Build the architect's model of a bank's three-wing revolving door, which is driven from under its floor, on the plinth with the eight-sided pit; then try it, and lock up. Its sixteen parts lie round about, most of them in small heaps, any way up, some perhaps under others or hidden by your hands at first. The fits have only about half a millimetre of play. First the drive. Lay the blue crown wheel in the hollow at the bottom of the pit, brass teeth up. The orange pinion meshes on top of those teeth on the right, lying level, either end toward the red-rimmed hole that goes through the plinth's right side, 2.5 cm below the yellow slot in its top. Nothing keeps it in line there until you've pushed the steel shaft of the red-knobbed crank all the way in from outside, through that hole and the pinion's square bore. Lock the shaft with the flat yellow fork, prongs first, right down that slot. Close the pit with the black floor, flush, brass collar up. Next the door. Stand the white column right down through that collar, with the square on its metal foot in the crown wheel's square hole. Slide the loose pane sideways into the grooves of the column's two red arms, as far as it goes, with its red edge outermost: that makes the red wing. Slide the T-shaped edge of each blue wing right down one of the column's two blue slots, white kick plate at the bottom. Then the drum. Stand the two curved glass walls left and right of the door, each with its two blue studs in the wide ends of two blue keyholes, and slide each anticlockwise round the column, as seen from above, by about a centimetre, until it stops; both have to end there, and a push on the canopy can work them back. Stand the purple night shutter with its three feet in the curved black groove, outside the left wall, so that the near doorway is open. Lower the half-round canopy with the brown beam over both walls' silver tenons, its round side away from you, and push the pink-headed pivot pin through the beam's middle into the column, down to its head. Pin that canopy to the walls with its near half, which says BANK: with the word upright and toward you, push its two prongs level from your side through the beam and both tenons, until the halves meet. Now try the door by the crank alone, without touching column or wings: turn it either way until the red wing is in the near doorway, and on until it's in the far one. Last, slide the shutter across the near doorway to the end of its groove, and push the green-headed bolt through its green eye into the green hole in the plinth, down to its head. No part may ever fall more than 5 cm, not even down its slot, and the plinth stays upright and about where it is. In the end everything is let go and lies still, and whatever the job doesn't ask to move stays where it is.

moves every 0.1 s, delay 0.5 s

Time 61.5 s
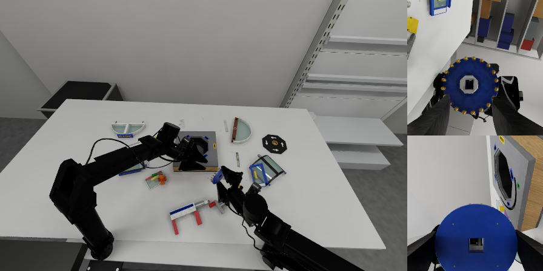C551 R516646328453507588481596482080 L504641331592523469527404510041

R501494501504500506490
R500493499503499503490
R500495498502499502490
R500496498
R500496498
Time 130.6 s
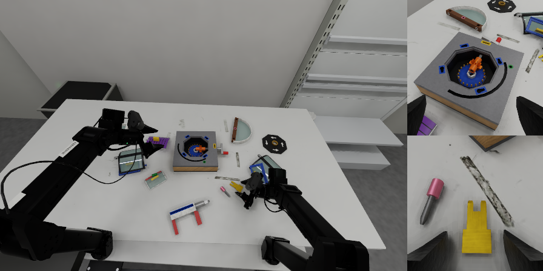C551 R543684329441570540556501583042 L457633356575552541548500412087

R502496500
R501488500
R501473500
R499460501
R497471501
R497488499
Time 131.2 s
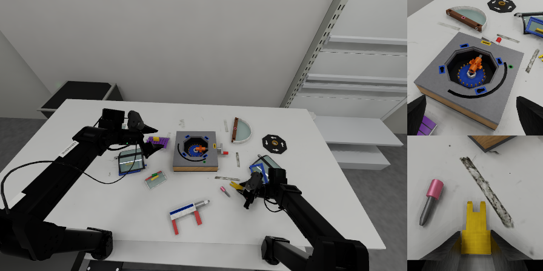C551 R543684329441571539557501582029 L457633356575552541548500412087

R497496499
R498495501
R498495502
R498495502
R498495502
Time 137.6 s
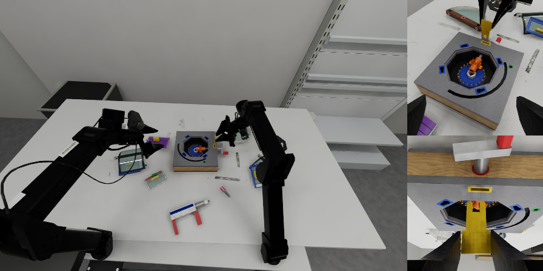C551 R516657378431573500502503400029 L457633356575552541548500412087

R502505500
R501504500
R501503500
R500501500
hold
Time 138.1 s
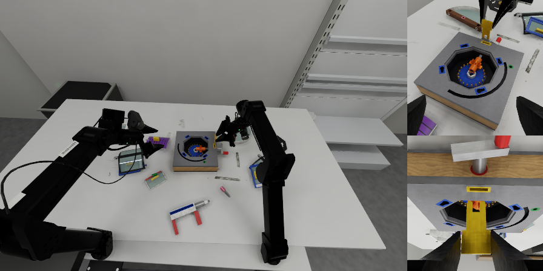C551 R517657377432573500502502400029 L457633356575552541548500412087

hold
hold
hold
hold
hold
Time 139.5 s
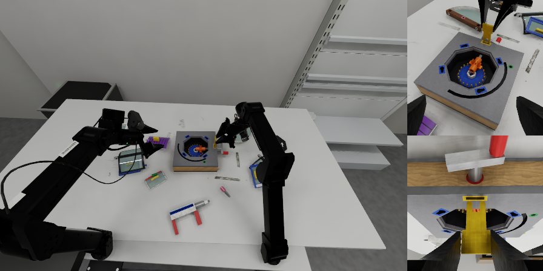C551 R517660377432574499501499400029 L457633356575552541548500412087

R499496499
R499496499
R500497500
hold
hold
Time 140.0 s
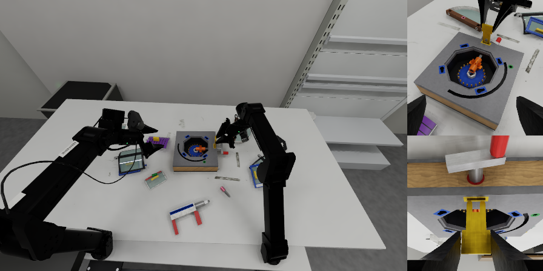C551 R517660377431573499500499400029 L457633356575552541548500412087

hold
hold
R499501500
R499503500
R499504500
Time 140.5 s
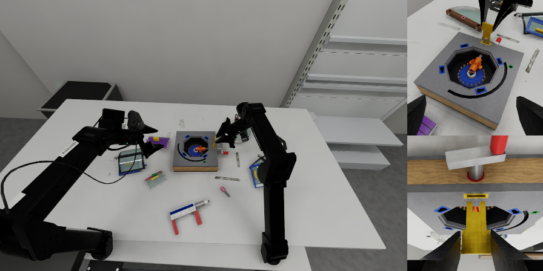C551 R517659377430572500500499400029 L457633356575552541548500412087

R499504500
R499503500
R499503500
R499503500
R499503500
R500503500
R500504500
R500506500
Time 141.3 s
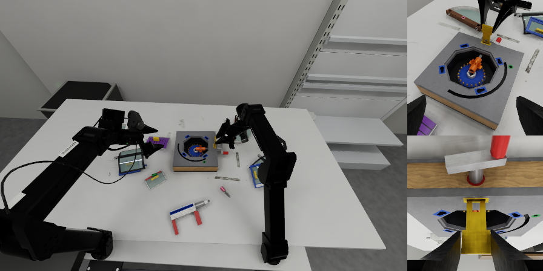C551 R517661377430572500500499400029 L457633356575552541548500412087

R500508501500500499490
R500508501
R500509500
R500508500
R500507501
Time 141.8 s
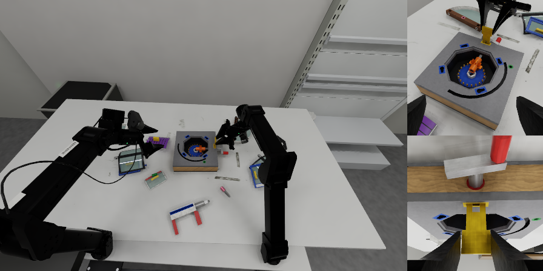C551 R517662377430572500500499400029 L457633356575552541548500412087

R500507501
R500507500
R500507500
R501509500
R501509500500500498490
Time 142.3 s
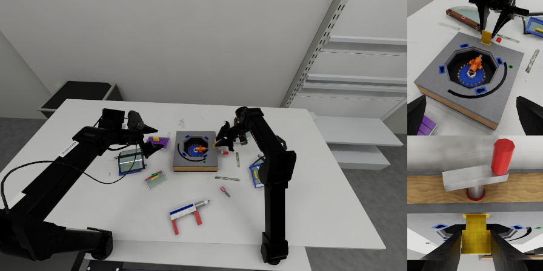C551 R517666377431572500500499400029 L457633356575552541548500412087

R502508501500500497490
R503508501500500496490
R504509500500500496490
R504510500500500495490
R504511500500500495490
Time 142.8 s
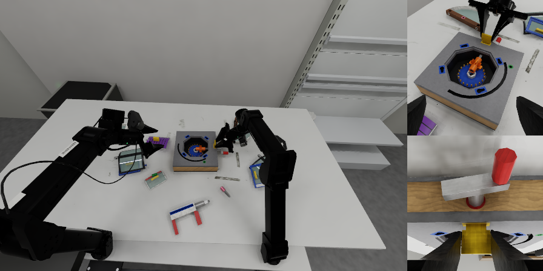C551 R517668377430572500499499400029 L457633356575552541548500412087

R505512500500500494490
R506513500499500493490
R506512500499500493490
R506512500499500494490
R506512500499500494490
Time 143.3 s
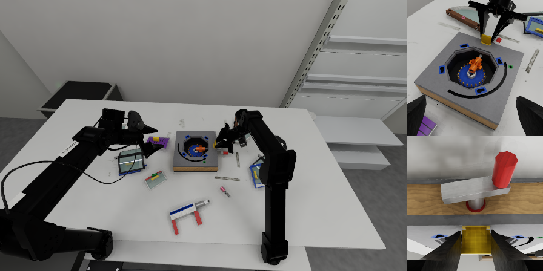C551 R517669377430572500499499400029 L457633356575552541548500412087

R506512500499500494490
R506512500499500494490
R506512500499500494490
R506511500499500494490
R500500500500500500490
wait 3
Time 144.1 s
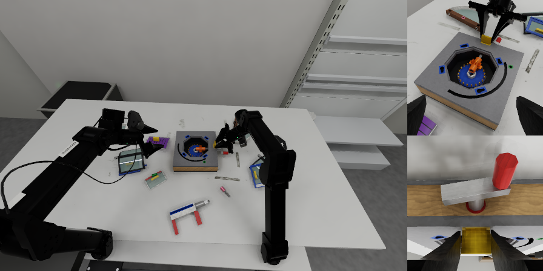C551 R517669377431572500500500400029 L457633356575552541548500412087

R500501500500500500516 L508507511499504504460
R500501500500500500516 L516513522498508508460
R500500500500500500513 L517518522497509510460
R506494501 L516521519497510511460
R511488501 L518524518497511511468
R513484500 L518526517497511510484
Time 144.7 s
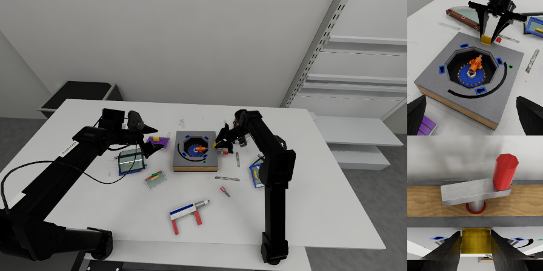C551 R517669377431573500500499400031 L458633357575553540547501412073

R510478499503497504540 L518529513497511510500
R506475498506494505540 L519530512497511510500
R506474498508493505528 L520532511497511510500
R503477497510492504509 L518534508497511509500
R498479497511491504500 L518535505497511508500
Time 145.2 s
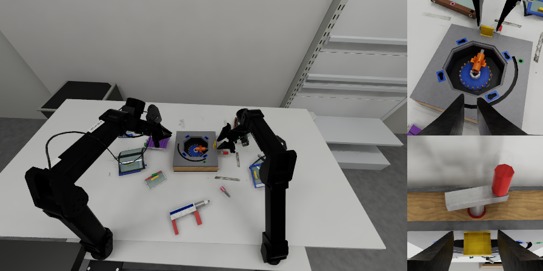C551 R522668377435576500499499400044 L468643368571566525531503405010

R496480497512490504500 L518536505497511508500
R495484498509492505500 L513526502498508506500
R495483497511492504500 L513527500498507505500
R495482497513490504500 L516530500498507505500
R495481498513490504500 L516532499497506505500
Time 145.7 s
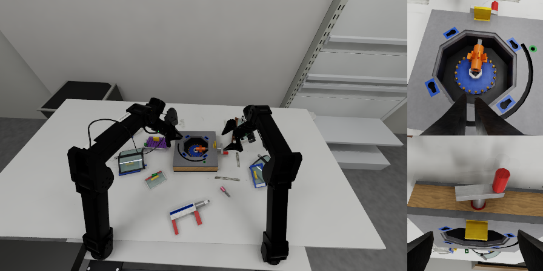C551 R526662377435576502508510401087 L477656374565575511514503401009

R495481498515488504500 L513527498498504503500
R495481497517487504500 L512522500
R495479497520485503500 L511518501
R494479497521485503500 L509516500
R494480496521485503500 L504510500
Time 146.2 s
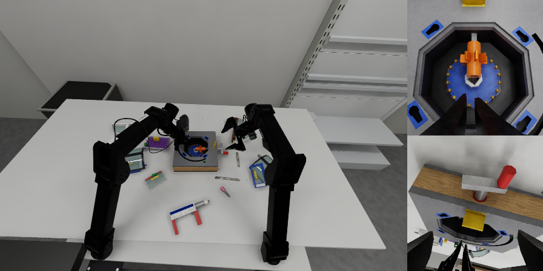C551 R527659376435576505520524405087 L485670375559580502502501400009

R493480496521485503500 L501506500
R493480497521484502500 L500505500
R493480496521484502500 L500505499
R493480495521484501500 L500505499
R493480495521484501500 L500505499
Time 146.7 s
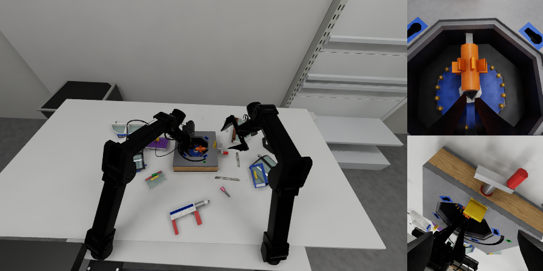C551 R527655375435575511538545419087 L489676375559581501500502400009

R493480495521484501500 L500504499
R493481495521485501500 L500502499
R493481495521485501500
R492481495522484501500
R493481494522484500500
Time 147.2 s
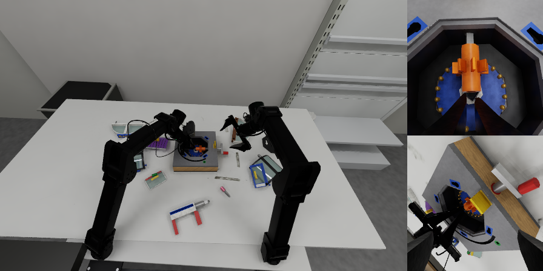C551 R527651373435574517556562444087 L489676375559581501500501400009

R493481494522484500500
R492481494522484500500
R492481493522484500500
R492481493522484499500
R493481493522485499500
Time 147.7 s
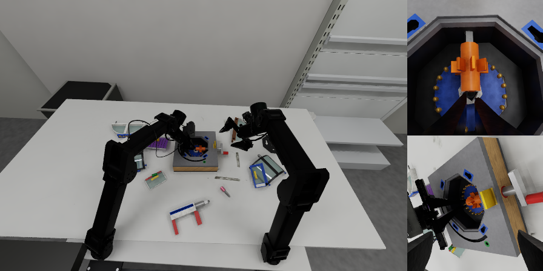C551 R526647370435572524568569475087 L489677375559581501500501400009

R493482493522485499500
R493482492522484499500
R492482492522484498500
R492482492522484498500
R492482491522485498500
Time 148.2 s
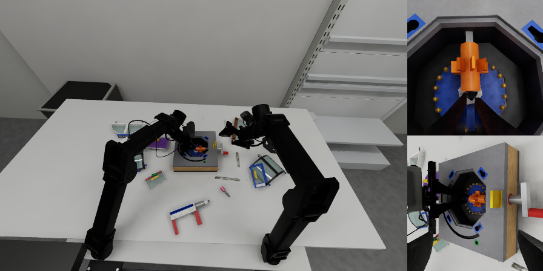C551 R526644367435570530575566508087 L489677375559581501500501400009

R493483491522485498500
R493483491523485498500
R493483491523484498500
R492482491522485497500
R492483490522485497500
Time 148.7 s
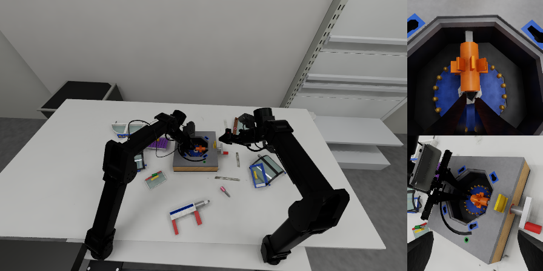C551 R526642364435567536576552539087 L489677375559581501500501400009

R492484490521486497500
R493484490520486498500
R492484492516488499500
R492484492516489499500
R492485490518488499500
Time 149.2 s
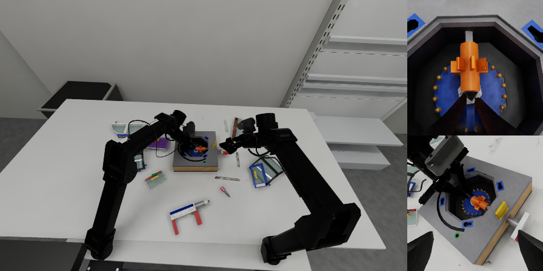C551 R525640360435563543571530564087 L489677375559581501500501400009

R493485491516489499500
R493485494511492501500
R493486496506494503500
R493487496504495504500
R493487496504495504500
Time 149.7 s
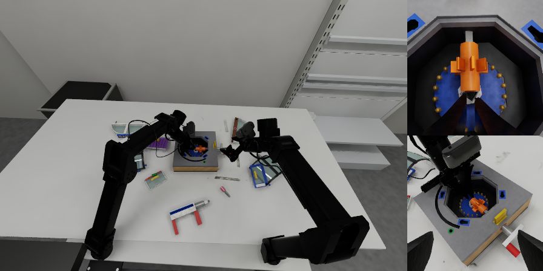C551 R525640357435559547563508577087 L489677375559581501500501400009

R493487496504495504500
R494489497503496504500
R496492498502497502500
R498495499
R499498499
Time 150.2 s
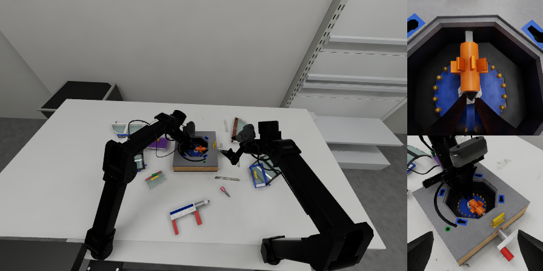C551 R525639356434557549560502580087 L489677375559581501500501400009

hold
hold
hold
hold
L502500500
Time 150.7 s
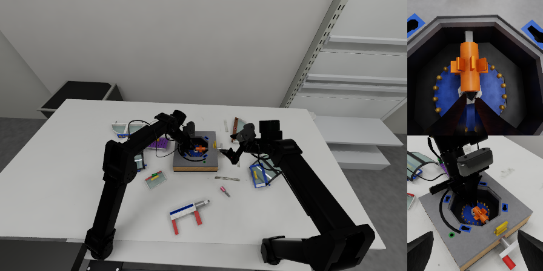C551 R523636356431554548557501582087 L489677375559581501500501400009

L503500500
L504501500
L504501501
L504500501
L503500500
L504500500
L504501500
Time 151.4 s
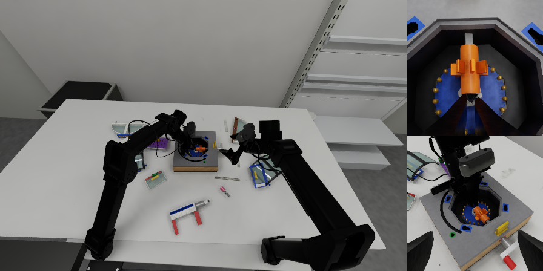C551 R523636355431554548557501582087 L490677375559581501500501400009

L504501500
L504500500
L504500500
L504500500
L502501500
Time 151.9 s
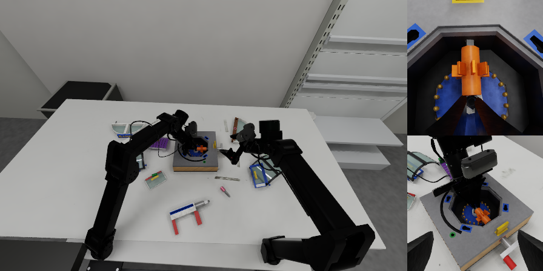C551 R523636355431554548557501582087 L492677375559581501500501400009

hold
hold
hold
R511505509498506500471 L496496499
R522510518497511499471 L490491499
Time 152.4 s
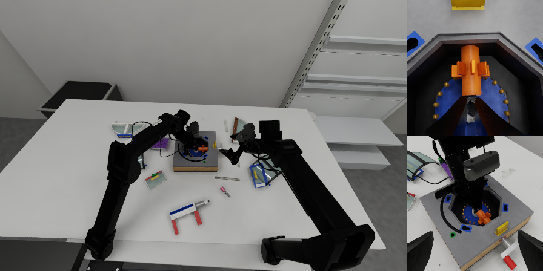C551 R523636355431554548557501582087 L494677375558581501500501400009

R526513522497513498484 L488488499
R528515522497514498500 L483477500501499499540
R531515523497515498500 L481469499500499499540
R530514522497515498500 L481468499500499498540
R530514520497515498500 L480468496501497496540
R531514519497515498500 L480468494501494494533
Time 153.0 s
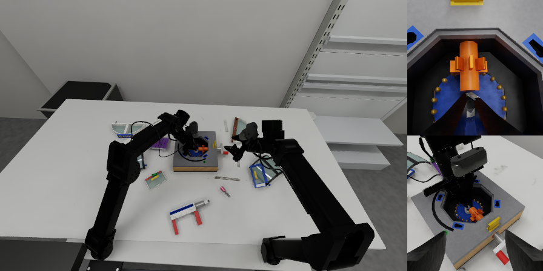C551 R529638360435556552564502577059 L491675375558582501501500400009

R533515518497515498500 L481465496502492493517
R534516517496515498500 L481464496503491492505
R536516517497515498500 L480466494503490491500
R534515516497514498500 L481468494503490491500
R535514514498515499500 L482470492504490491500
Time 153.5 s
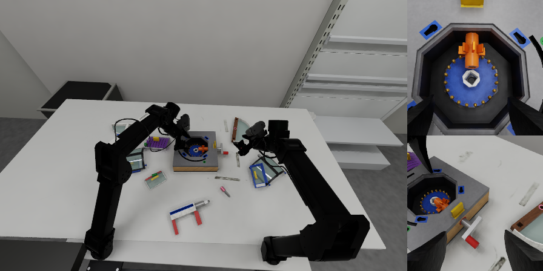C551 R542644368449560562579503562059 L482662374560580504506500400083

R537515513497516499500 L482471488504490490500
R536514513497515499500 L483472488504490491500
R536515511497515498500 L483474487504490490500
R538514510498515498500 L482477484503490490500
R537513510498515498500 L483478485504491490500
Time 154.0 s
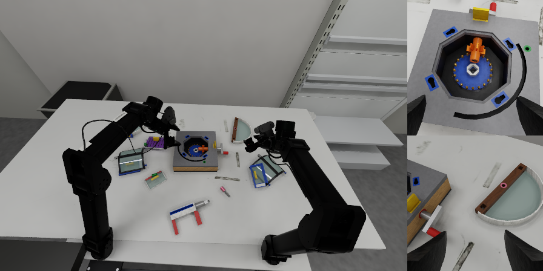C551 R557651374464564568590504544059 L472648371567573517523502403087

R538516508498515499500 L484480482505491490500
R539517507498515499500 L484483479504491489500
R538516506498515499500 L484483480504492490500
R537517505498515499500 L491487490504495493500
R537517504498514499500 L498492498503498497500
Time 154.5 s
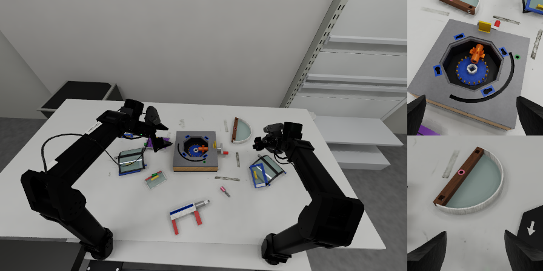C551 R573657378480568571597504523059 L463639363572562531539502408087

R536517504498514499500 L500495501
R526512503498510499500 L500495500
R519511505499508499500 L500495500
R516511508500506499500 L500496500
R516511509500506499500 L500496500
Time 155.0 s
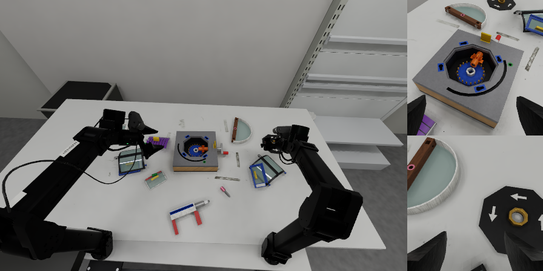C551 R590664380496570571600503503059 L457634356574553541548499412087

R514509508500505499500 L500498500
R512506507501505499500
R511505506501504499500
R510505505500504499500
R510506505500504499500
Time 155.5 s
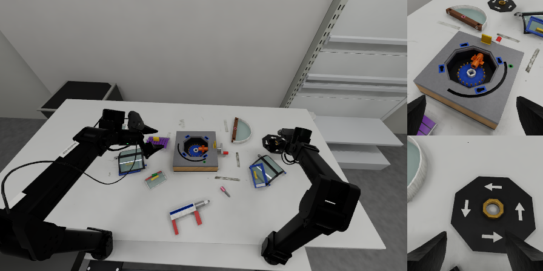C551 R597671381503572569600503493059 L457634356574552541548500413087

R510506505500504499500
R510504505500504499500
R508502503500503499500
R506500502
R506501502
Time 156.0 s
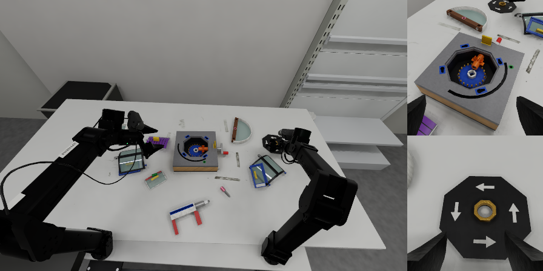C551 R600673383505572569599502490059 L457633356574552542548501413087

R506501502
R506501502
R504500501
R502500501
hold
hold
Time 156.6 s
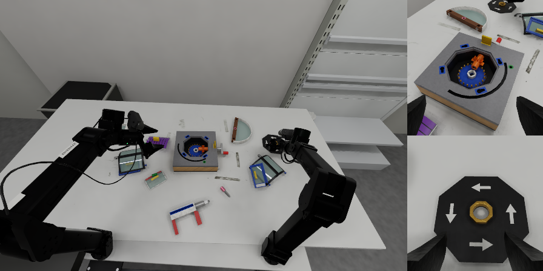C551 R601674384507572569599502488059 L457633356575552542548501413087

hold
hold
R502508509
R503517518501501499500
R502519518
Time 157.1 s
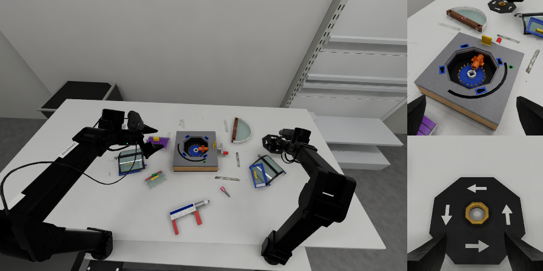C551 R602674384508572569599501487059 L457633356575552542548501413087

R500514515
R499507512
R499506509
R499505506
R499504505
R498503504
R498503503
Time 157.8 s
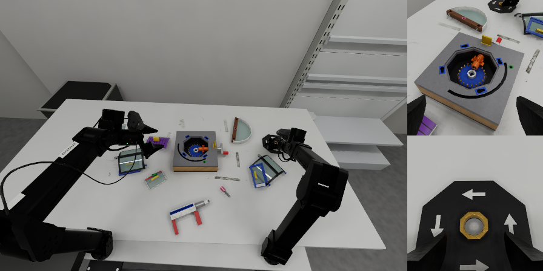C551 R604682391510572569599501486059 L457633356575552542548501413087

R498502502500499500460
R498501501500499500460
R498501501500499500460
R498501500500499500469
R498501500500499500469
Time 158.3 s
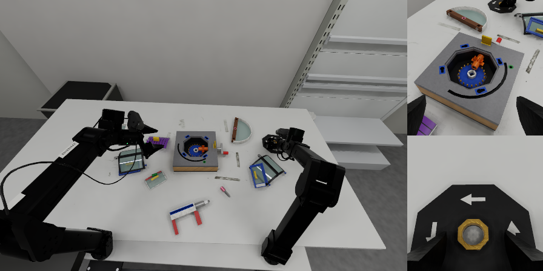C551 R604683393510572569599501486059 L457633356575552542548501413087

R498501500500499500469
R498494500
R498488500
R498473500
R499459501
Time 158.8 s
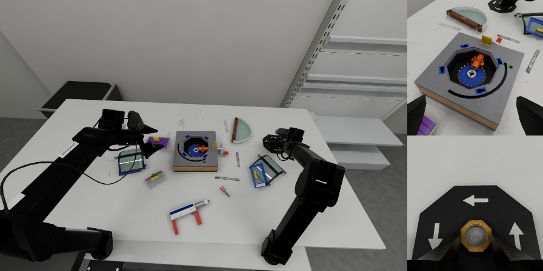C551 R604683394510571569599501486032 L457633356575552542548501413087

R499467501
R499486499
R499499498
R499498499
R499498500
R500498500
